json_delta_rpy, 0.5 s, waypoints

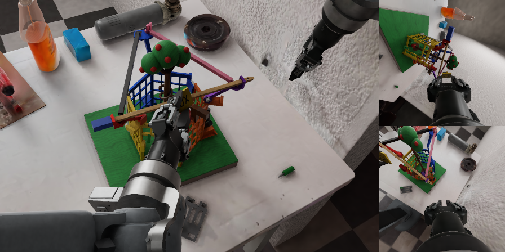R 483 -277 260, 21 6 -98, 63 -77 9, 19. L 463 -12 295, 80 -56 -20, 39 25 88, 35. Camera 66 184 845, 51 -28 -81, -38 -92 8

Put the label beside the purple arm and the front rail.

{"right": {"position": {"x": 0.1, "y": 0.0, "z": 0.2}, "grip": 0.19}, "left": {"position": {"x": 23.0, "y": -134.8, "z": -1.6}, "rotation": {"roll": 11.3, "pitch": -19.1, "yaw": -16.7}, "grip": 0.00}}
